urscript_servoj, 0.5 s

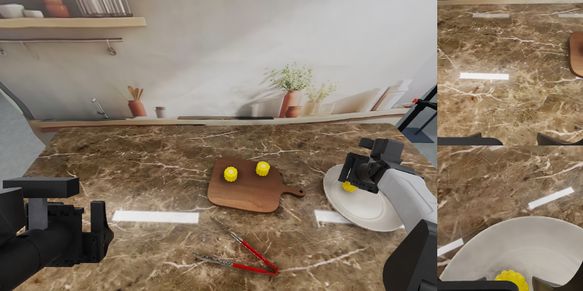R joints -25 141 119 -27 2 2, 543 -476 26, 58 -30 -76, -45 -89 0, 60. L joints 8 67 66 -45 5 6, 297 252 204, 70 0 -71, 0 -100 0, 74. Camera 160 -7 625, 69 0 -73, 0 -100 0
servoj([-0.4369, 2.4559, 2.0745, -0.4771, 0.0267, 0.0308]) # right
rq_move(47) # right
servoj([0.1310, 1.1627, 1.1551, -0.7919, 0.0936, 0.0986]) # left
rq_move(1) # left

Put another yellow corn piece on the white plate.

servoj([-0.3481, 2.1904, 1.9526, -0.5635, 0.0196, 0.0216]) # right
rq_move(0) # right
rq_move(0) # left
